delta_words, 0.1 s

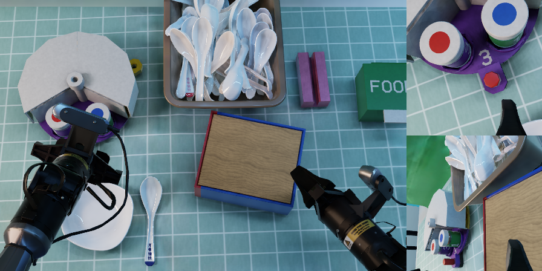R 169 886 238, -51 40 77, 50 86 -11, 29. L -203 904 286, -4 87 50, 94 21 -29, 37. Camera 1034, 0 94 33, 100 0 0

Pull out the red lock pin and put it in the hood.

R open 1 L left 18 down 13 away 17 tipnear 2 ccw 19 tipright 11 open 1
